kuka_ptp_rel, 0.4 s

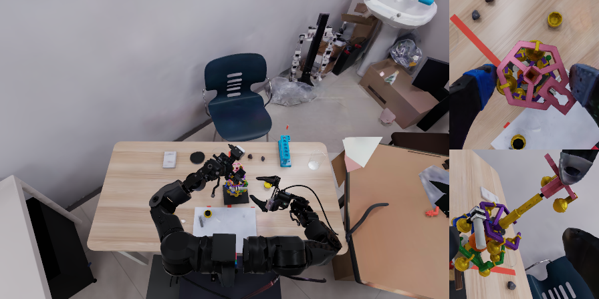R joints 18 48 -43 71 -13 4 59, 307 -91 231, 40 92 2, 58 -27 76, 79. L joints -62 -26 58 96 -60 13 70, 368 -20 290, 44 -45 -78, -71 -71 0, 59. Camera -139 9 1249, 53 2 -85, 1 -100 -2

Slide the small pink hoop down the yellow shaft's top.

R: GRIP(79.7)
L: PTP_REL {A1 1.43, A2 0.07, A3 0.44, A4 -1.61, A5 -0.02, A6 -2.02, A7 -2.01}
L: GRIP(18.3)
